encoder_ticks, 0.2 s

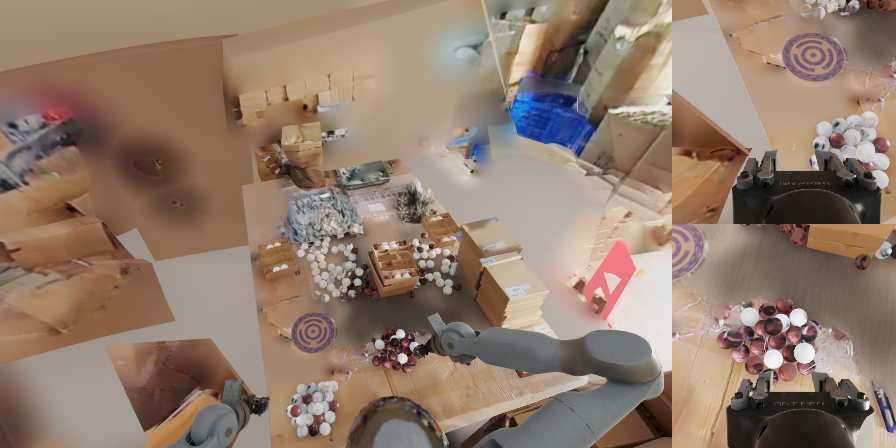R joints -123 -32 59 121 121 -27 29, 421 -248 163, 34 12 -93, 37 -93 2, 47. L joints 172 -26 -113 -144 -102 41 -23, 291 305 218, 47 -16 -87, -23 -97 5, 46. Camera -51 68 1310, 70 -4 -71, -8 -100 -2
651,1679,2720,3430,3427,1739,2379,47,3999,1751,765,404,893,2520,1784,46

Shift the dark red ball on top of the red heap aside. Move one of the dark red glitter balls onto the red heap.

655,1638,2711,3410,3451,1745,2368,46,4000,1785,764,400,839,2521,1721,46
